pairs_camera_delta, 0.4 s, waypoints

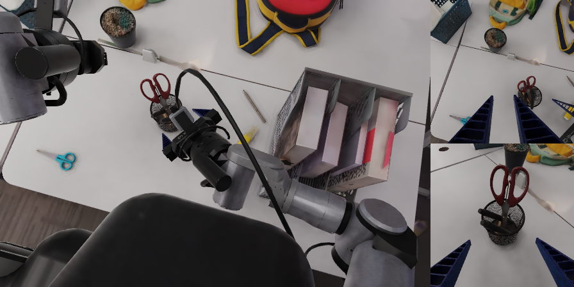R -96 -55 848, -53 -45 72, 75 -64 15, 103. L -254 -177 638, -1 -36 93, 100 -1 1, 33. Camera 929, 0 -24 -97

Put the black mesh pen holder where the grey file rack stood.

R: position x=+6 y=+4 z=-10 rotation rx=-0.1 ry=-0.2 rz=+0.2 grip=+1 | L: position x=+0 y=+0 z=+0 rotation rx=+0.0 ry=+0.0 rz=-0.1 grip=-1
